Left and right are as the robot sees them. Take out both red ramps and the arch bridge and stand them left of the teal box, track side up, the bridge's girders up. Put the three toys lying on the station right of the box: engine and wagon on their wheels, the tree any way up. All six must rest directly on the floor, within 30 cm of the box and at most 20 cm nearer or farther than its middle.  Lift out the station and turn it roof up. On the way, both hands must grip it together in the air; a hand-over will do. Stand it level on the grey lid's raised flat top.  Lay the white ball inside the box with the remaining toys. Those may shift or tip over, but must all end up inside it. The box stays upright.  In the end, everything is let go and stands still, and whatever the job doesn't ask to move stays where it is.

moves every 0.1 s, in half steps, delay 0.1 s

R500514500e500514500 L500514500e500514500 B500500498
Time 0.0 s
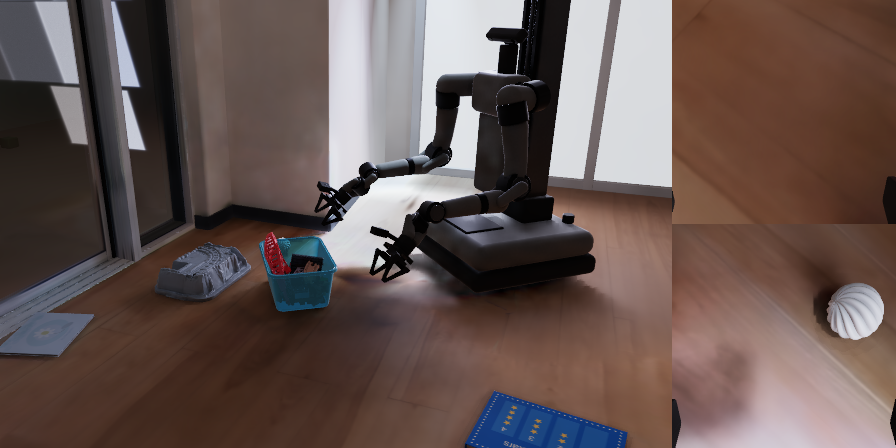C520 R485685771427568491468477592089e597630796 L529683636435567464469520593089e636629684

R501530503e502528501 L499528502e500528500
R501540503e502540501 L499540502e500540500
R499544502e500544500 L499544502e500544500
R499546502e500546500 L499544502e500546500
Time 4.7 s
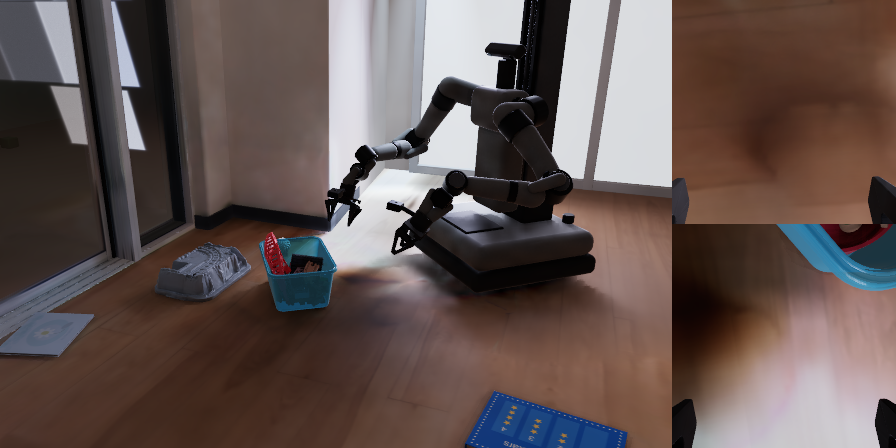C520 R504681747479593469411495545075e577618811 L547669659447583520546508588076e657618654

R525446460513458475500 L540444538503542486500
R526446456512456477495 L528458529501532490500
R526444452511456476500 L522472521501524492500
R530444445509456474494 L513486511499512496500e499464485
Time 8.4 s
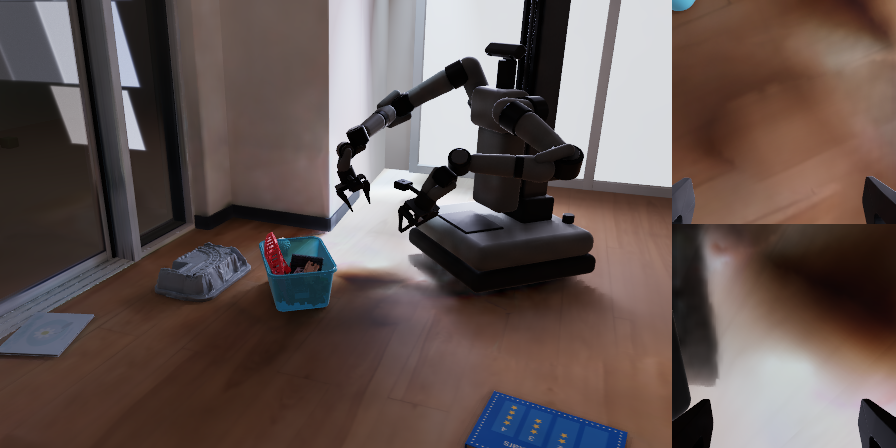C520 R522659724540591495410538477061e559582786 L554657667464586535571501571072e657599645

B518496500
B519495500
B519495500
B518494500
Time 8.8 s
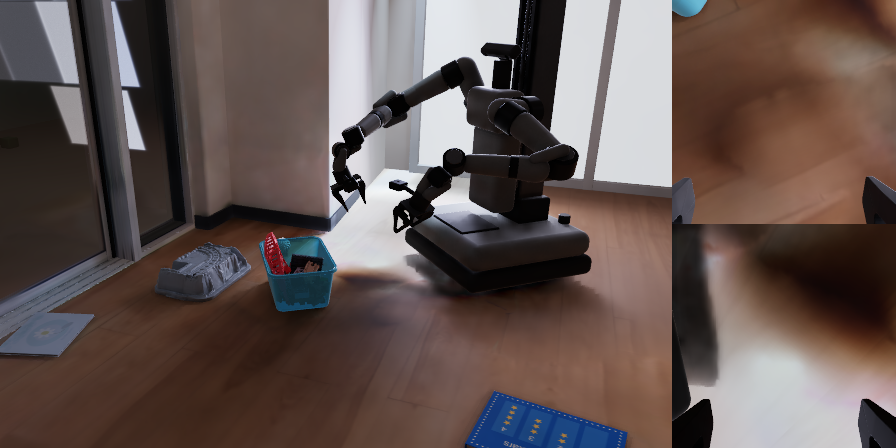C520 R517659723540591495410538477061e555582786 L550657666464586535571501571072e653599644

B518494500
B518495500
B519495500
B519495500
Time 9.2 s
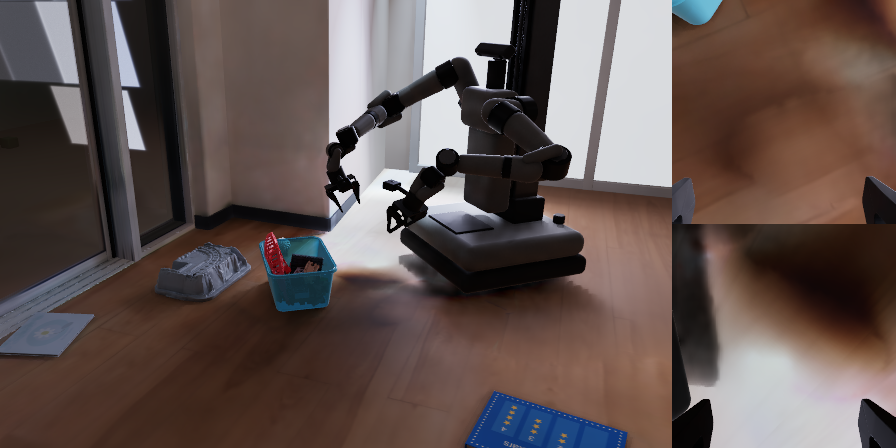C520 R513659723540591495410538477061e550582785 L545657666464586535571501571072e648599643

B519495500
B519495500
B519495500
B519495500
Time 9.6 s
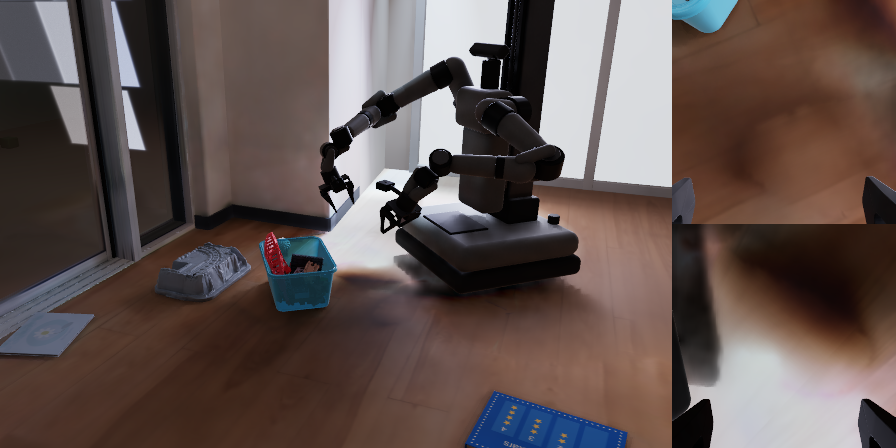C520 R508659722540591495410538477061e546582785 L540657665464586535571501571071e643599643

B519494500
B518494500
B518494500
B518495500
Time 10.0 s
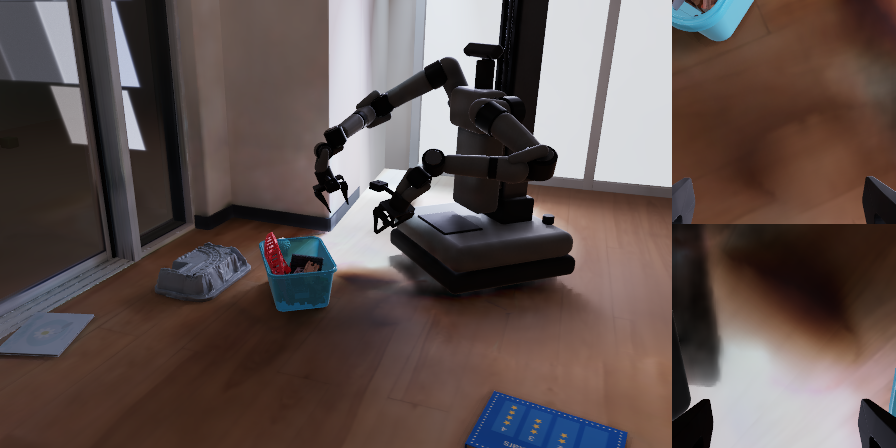C520 R503659722540591495410538477061e541582784 L535657665464586535571501571071e638599642

B519495500
B519495500
B519495500
B519495500
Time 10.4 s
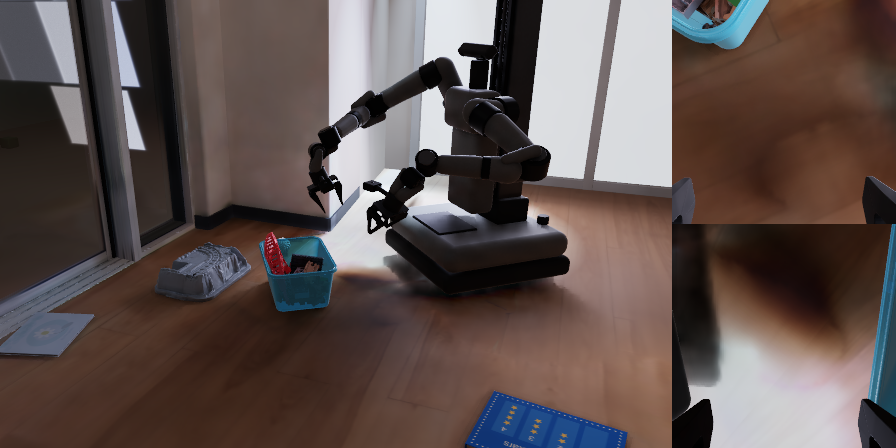C520 R498659721540591495410538477061e536582784 L530657664464586535571501571071e633599642

B519495500
B519495500
B518495500
B518495500
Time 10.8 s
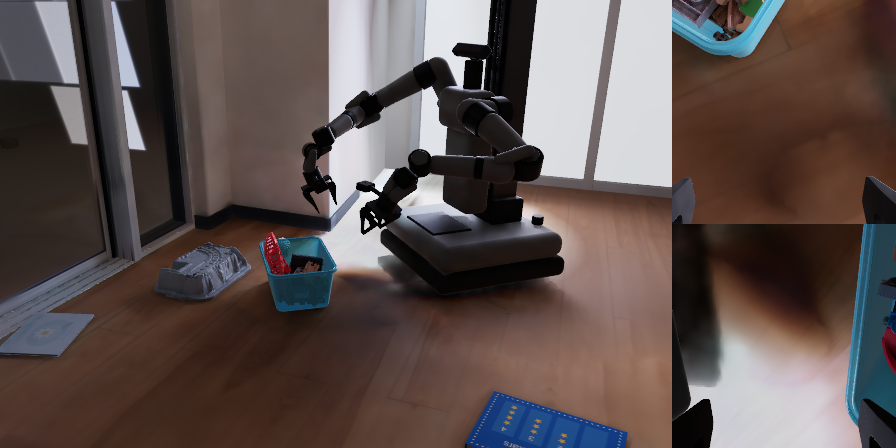C520 R493659721540591495410538477061e531582783 L525657663464586535571501571071e629599641

B518495500
B519495500
B519494500
B519494500
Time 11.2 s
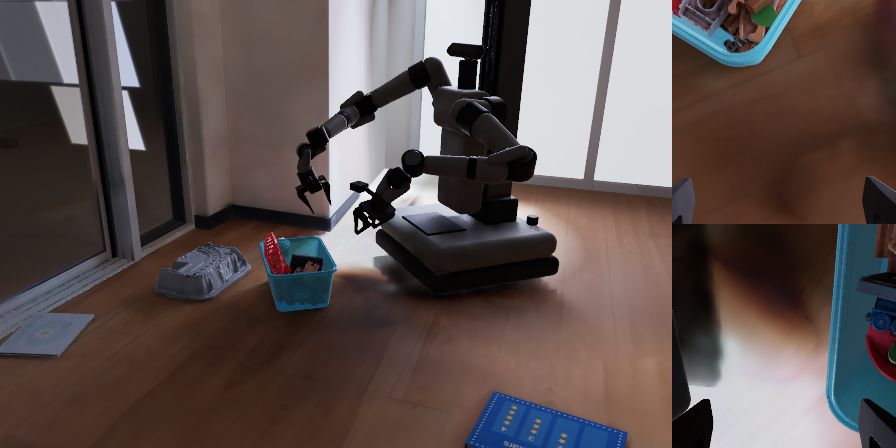C520 R488659720540591495410538477061e526582782 L521657663464586535571501571071e624599641

B519494500
B519495500
B519495500
B518495500
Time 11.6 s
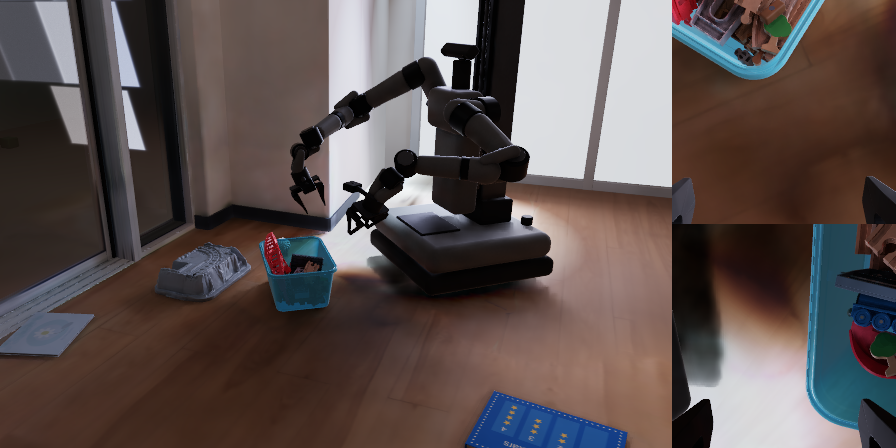C520 R483659719540591495410538477061e521582782 L516657662464586535571501571071e619599640

B518495500
B518495500
B519495500
B519495500
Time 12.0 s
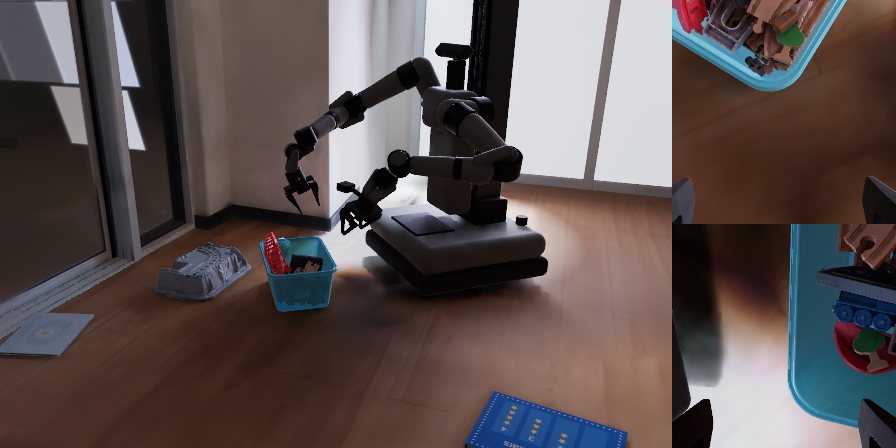C520 R479659719540591495410538477061e516582781 L511657662464586535571501571071e614599640

B519495500
B519495500
B519495500
B519494500
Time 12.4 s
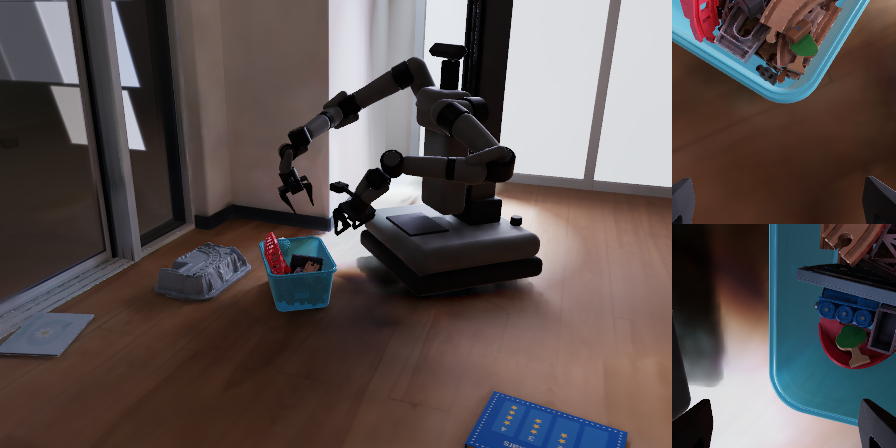C520 R474659718540591495410538477061e511582781 L506657661464586535571501571071e609599639

B518494500
B518494500
B518495500
B519495500
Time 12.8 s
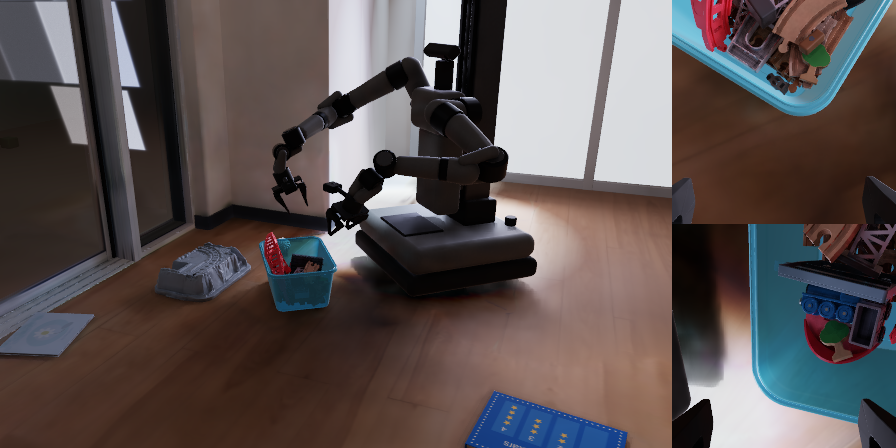C520 R469659718540591495410538477061e507582780 L501657661464586535571501571071e604599638

B519495500
B519495500
B519495500
B519495500
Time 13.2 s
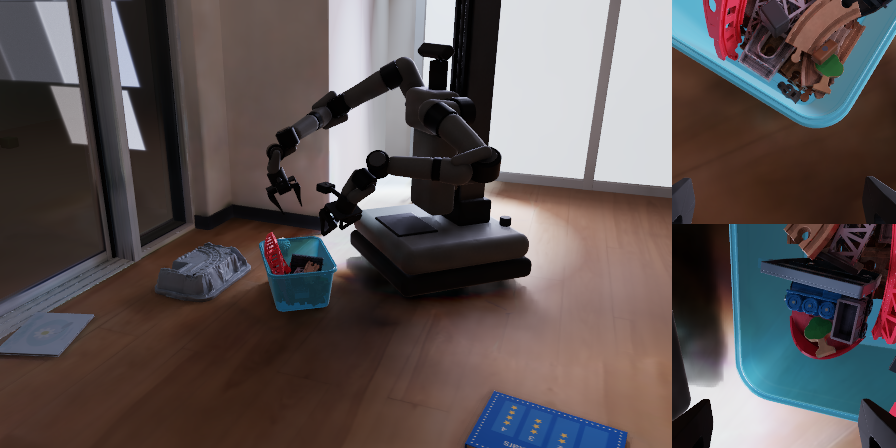C520 R464659717540591495410538477061e502582780 L496657660464586535571501571071e599599638

B519495500
B519495500
B519495500
B518494500
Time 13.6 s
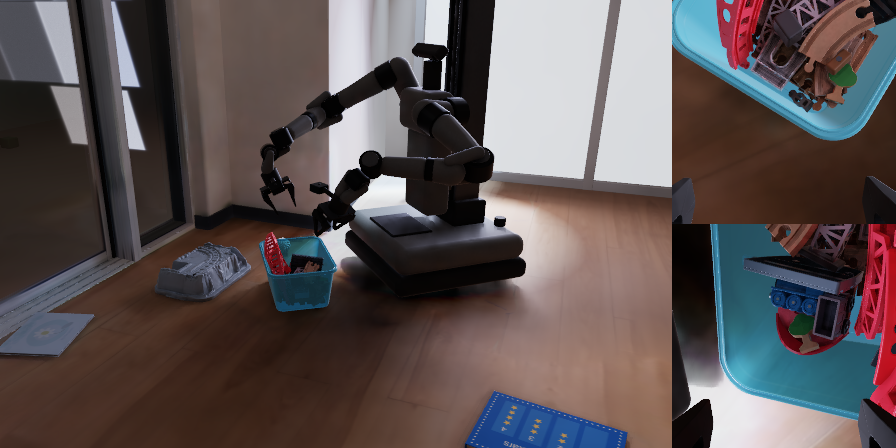C520 R459659717540591495410538477061e497582779 L491657659464586535571501571071e594599637

B518494500
B518494500
B519495500
B519495500
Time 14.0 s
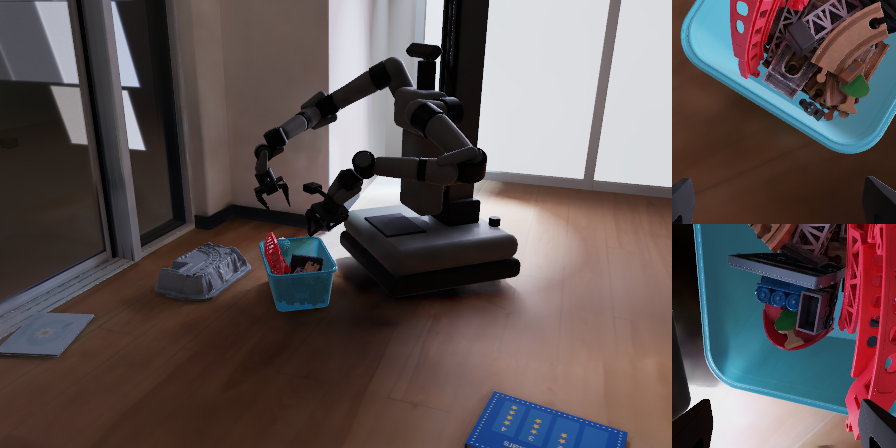C520 R454659716540591495410538477061e492582779 L487657659464586535571501571071e590599637

B519495500
B519495500
B519495500
B519495500
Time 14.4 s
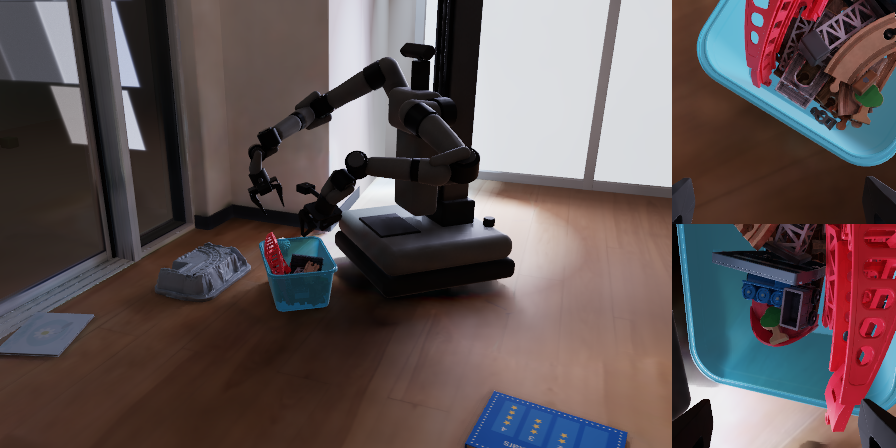C520 R449659716540591495410538477061e487582778 L482657658464586535571501571071e585599636

B518495500
B518495500
B518495500
B519495500
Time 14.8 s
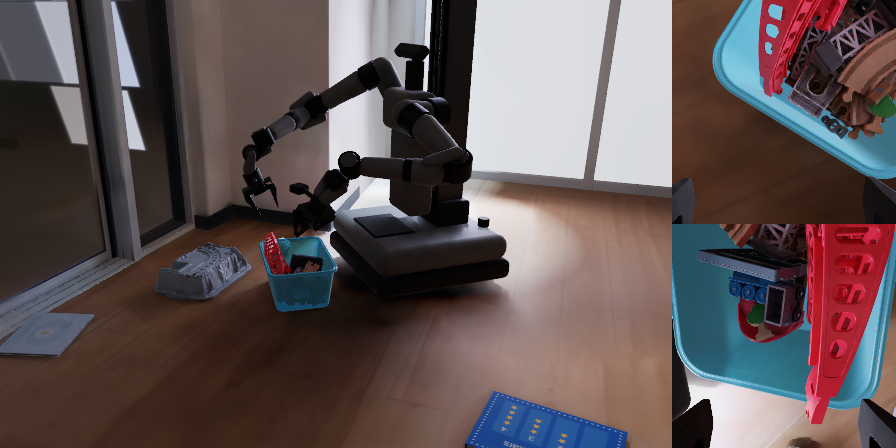C520 R444659715540591495410538477061e482582777 L477657658464586535571501571071e580599636

B519495500
B519494500
B519494500
B519494500
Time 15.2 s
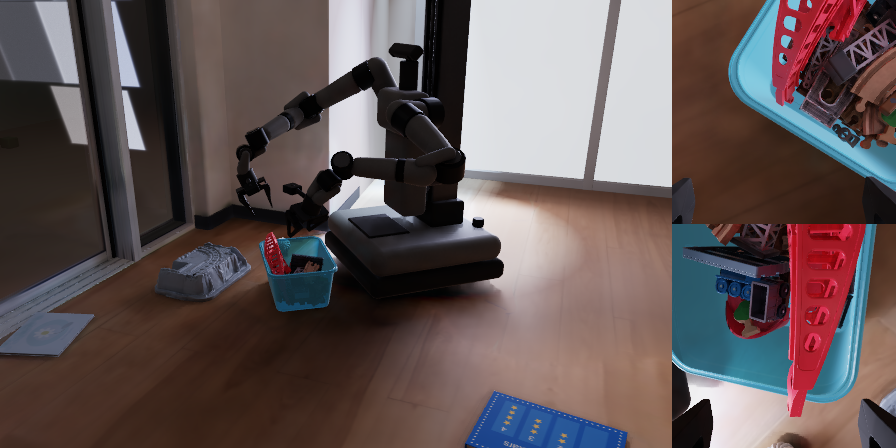C520 R440659714540591495410538477061e477582777 L472657657464586535571501571071e575599635

B519495500
B514496500
B509497500
hold
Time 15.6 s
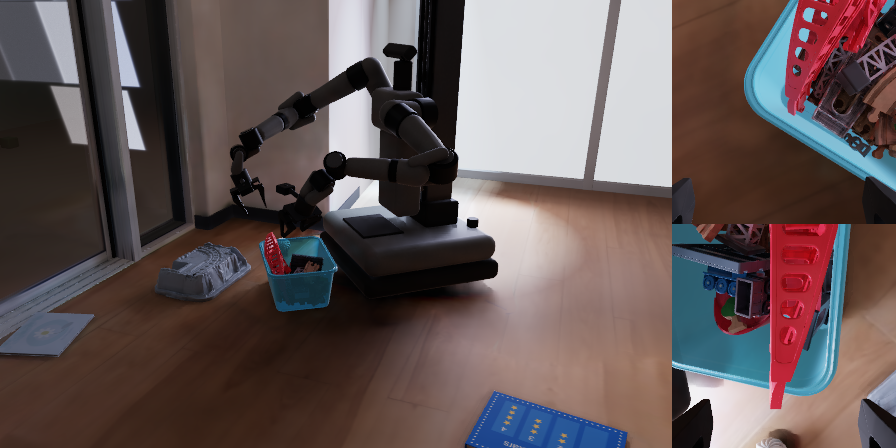C520 R435659714540591495410538477061e473582776 L467657657464586535571501571071e571599635

hold
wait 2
R508528503500502500500
R516552503500506500500
R527572503501508498500
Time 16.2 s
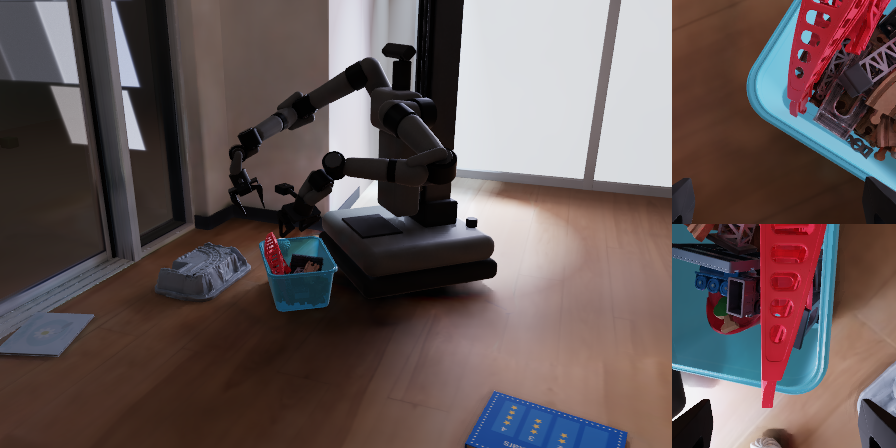C520 R434660714538592495409536478061e472583776 L467657657464586535571501571071e570599635

R537586503502506494500
R534570499e505528493
R527550497e503516492
R511524500
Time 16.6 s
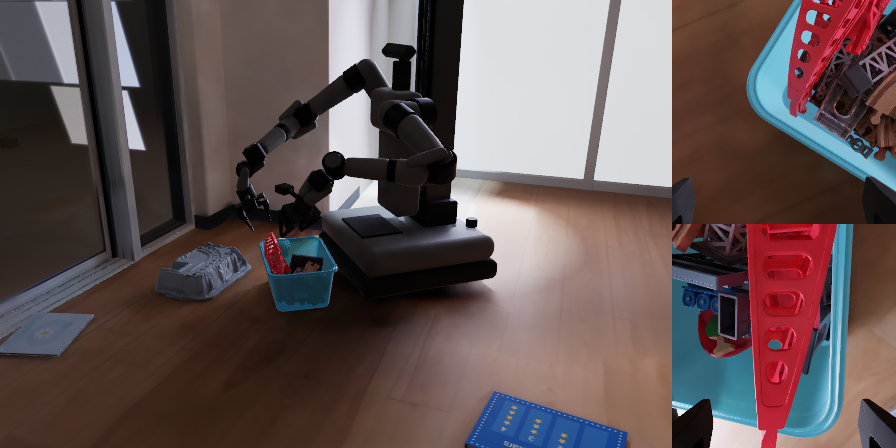C520 R439673714540592494409538481061e473589776 L467657657464586535571501571071e570599635

R503510497
R503506499
R503506499
R502506501
R503506499
R503504499
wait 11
R509522499494502492500
R518542496490504481500
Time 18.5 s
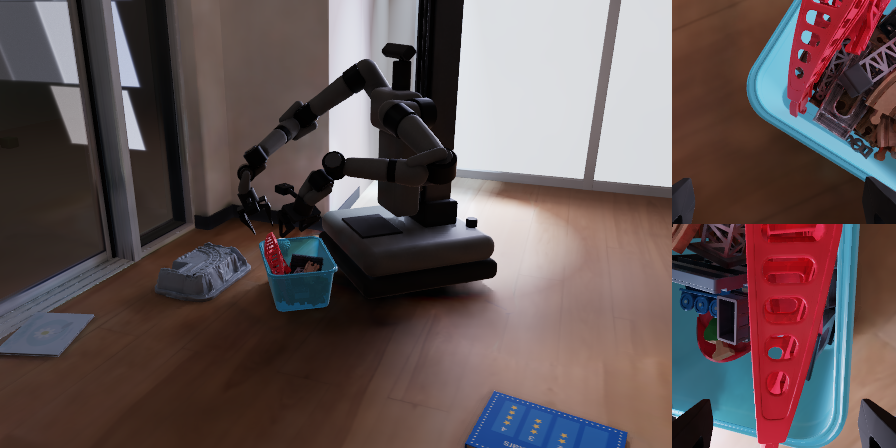C520 R440675714540591493410539481061e474591775 L467657657464586535571501571071e570599635

R526556499493504485500
R530554498498502493500
R523536489
R516526491
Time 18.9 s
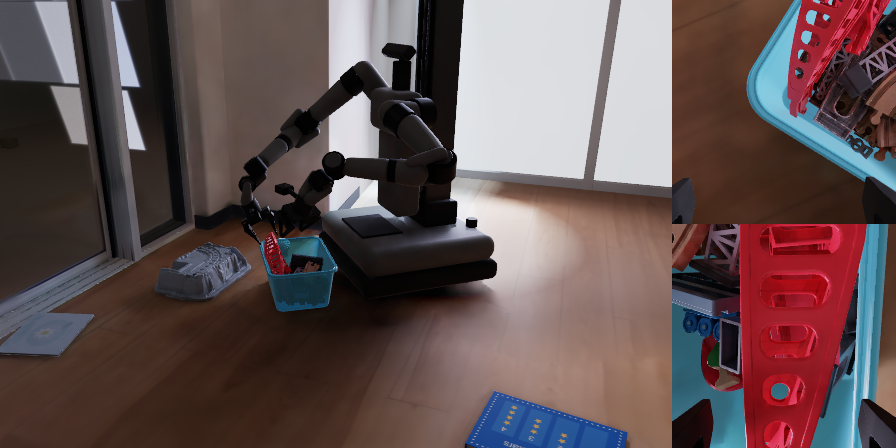C520 R445684714547588489412545481061e475596775 L467657657464586535571501571071e570599635

R506514496500500500460
R502508501500500500460
R500502500500500500460
R498502499500500500467
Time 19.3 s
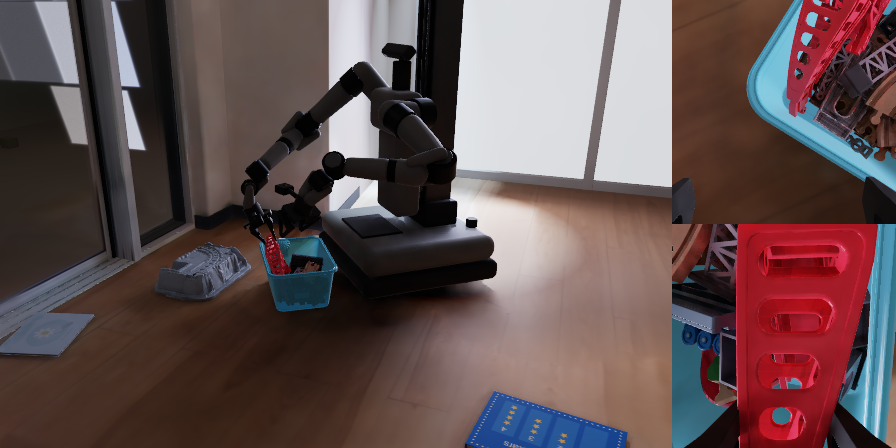C520 R446687713547587488413545481033e475598774 L467657657464586535571501571071e570599635

R497502501500500500467
R499502502500498500467
R499486504
R495468507
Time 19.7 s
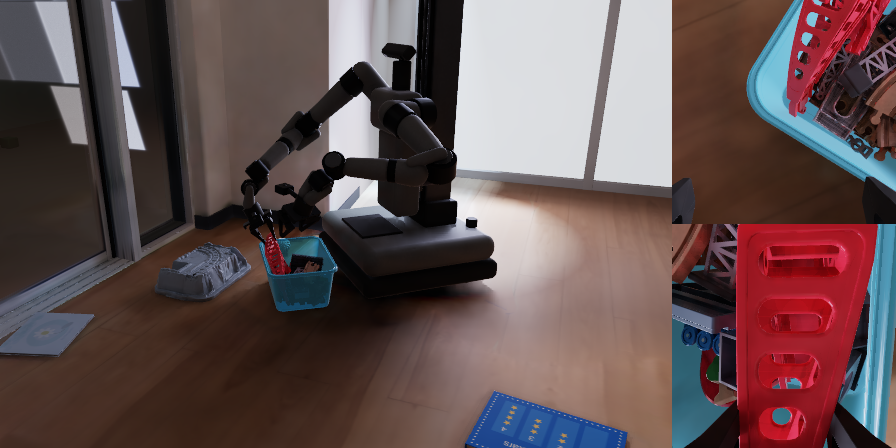C520 R446686713547587488413545481034e475597775 L467657657464586535571501571071e570599635

R495458513
R489450513
R490434509
R494422506
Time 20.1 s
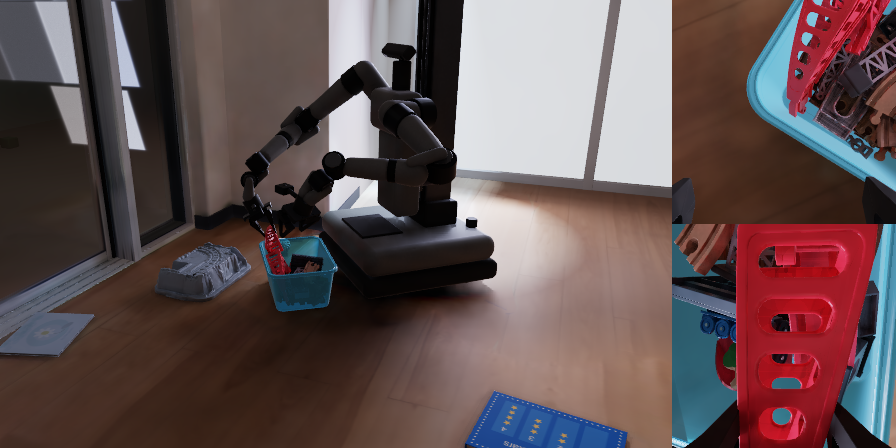C520 R446679714548587488413545480034e474593778 L467657657464586535571501571071e570599635

R492430504
R492448506
R497476508e497474503
R500492506e498484499
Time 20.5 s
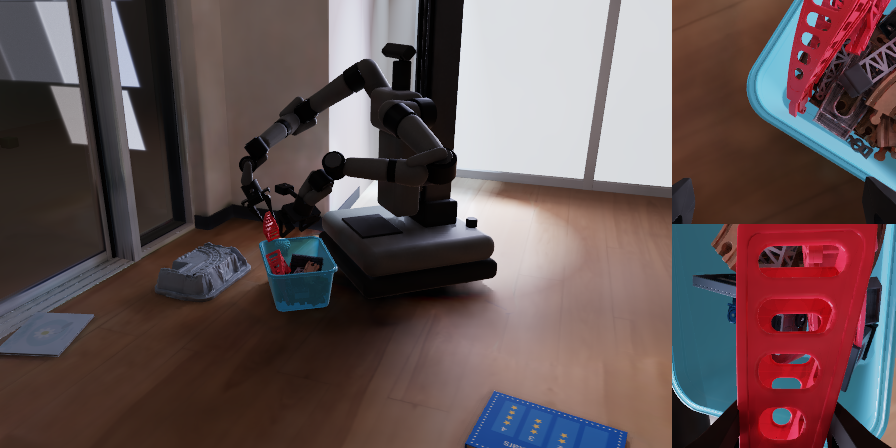C520 R446667714548587488413545480034e473587781 L467657657464586535571501571071e570599635

R495496502
R494498500
R494498500
R494498500
R496498501
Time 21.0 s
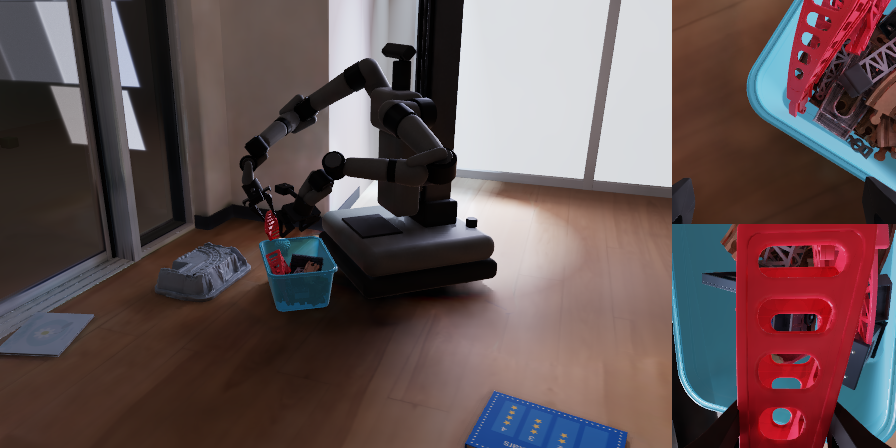C520 R446666714548587489413546480034e473585781 L467657657464586535571501571071e570599635

hold
hold
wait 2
R501502496492496512490
R502500494484492522490
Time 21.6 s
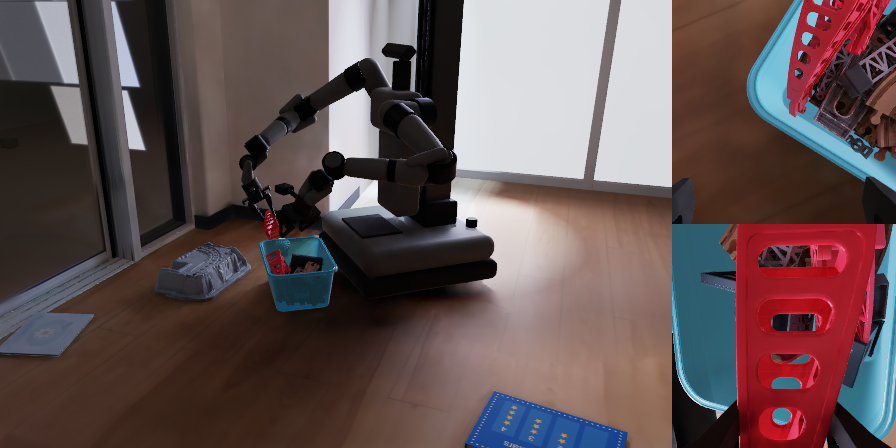C520 R445666714546588488412543480034e473585783 L467657657464586535571501571071e570599635

R509500493474488531490
R509506493467486539490
R512506496466486543490 L487482525508504488500
R511506498466486543490 L474462550516506474500e425486501
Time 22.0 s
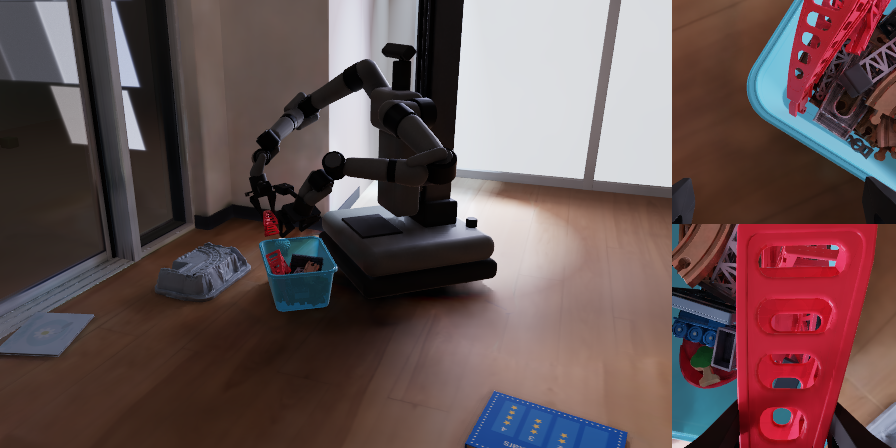C520 R445663710522593472407512465034e476585794 L467657657466587536571499570071e567599635

R514506497466484541490 L447426577523510466500e380474508
R511508498466484541490 L431404586526514463500
R512506496466484543490 L432414590525512466500
R515506495466484543490 L444438592521512471500
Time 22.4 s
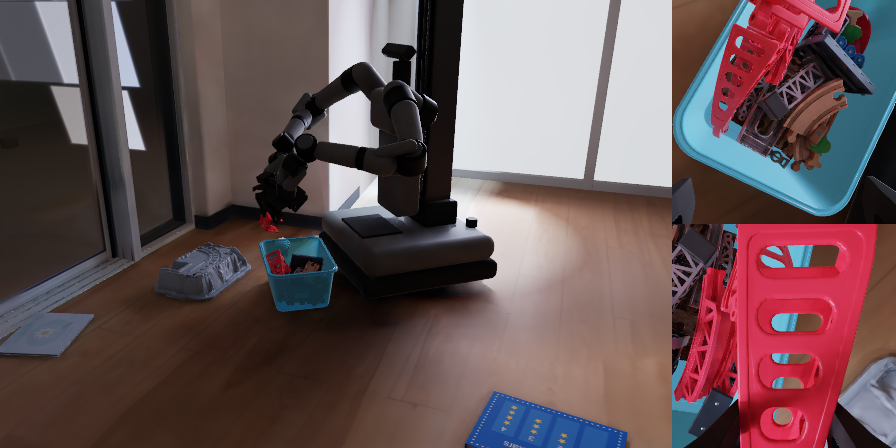C520 R446662707497586449415471457034e481587807 L460646671493585552570467563071e548594637

R515506493466484543490 L471486570512508485500
R515504493466484543490 L491522550504504495500
R515504493466484543490 L503528522
R519504490466484541490 L504520512
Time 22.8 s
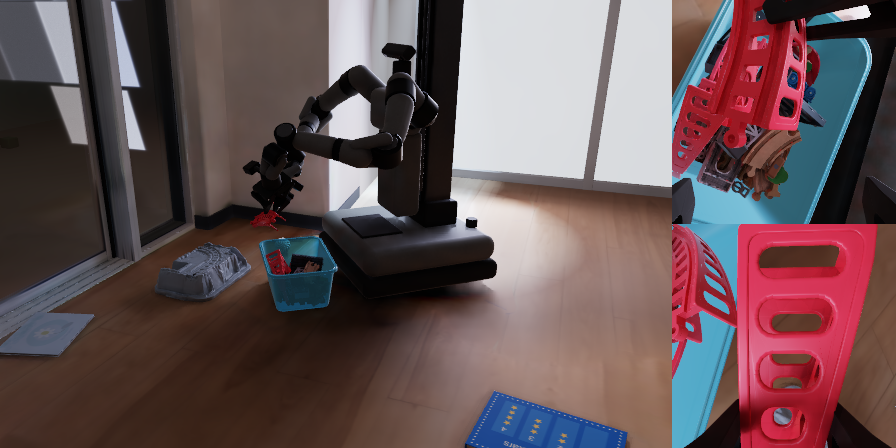C520 R447660705477565427436434461034e486590814 L454643683504582557569456557071e534591642

R515508493472486537490 L501506504
R515508495476488532490 L499504504e499492497
R513506492481490523490e514542503 L499504504e499492497
R514506490484492516490e516542503 L501504503
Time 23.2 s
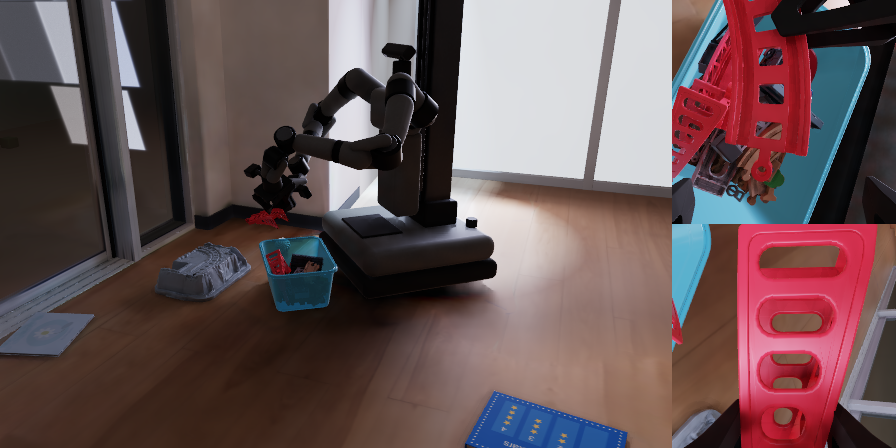C520 R448659704470542414461413471034e488595815 L455645684505581558569455557071e534592642

R508506494492496506490 L496500499
R510508495
R503506499
R503504499
